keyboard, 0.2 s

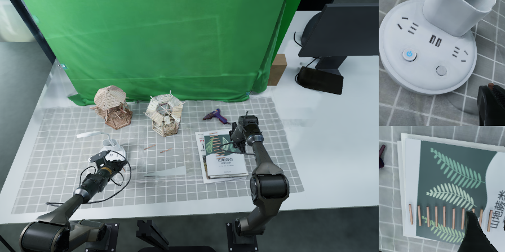R 230 886 473, -1 99 14, 21 14 -97, 30. L -310 944 394, 7 73 68, 88 -36 29, 3. Camera 1025, 2 84 54, 100 -2 0

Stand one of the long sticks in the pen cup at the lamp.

R> x1 L> a23 r23 s7 i14 e1 j8 x3
